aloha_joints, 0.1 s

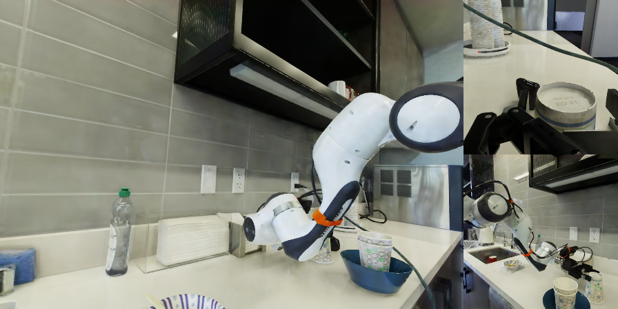R joints 10 50 -15 -86 -74 96 -46, 651 -280 109, -11 -99 -7, -99 11 3, 78. Camera 235 532 289, 76 -65 8, -65 -75 7
[0.181, 0.876, -0.269, -1.508, -1.292, 1.678, -0.802, 0.94]

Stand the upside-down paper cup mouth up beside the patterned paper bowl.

[0.173, 0.909, -0.278, -1.488, -1.304, 1.682, -0.764, 0.93]
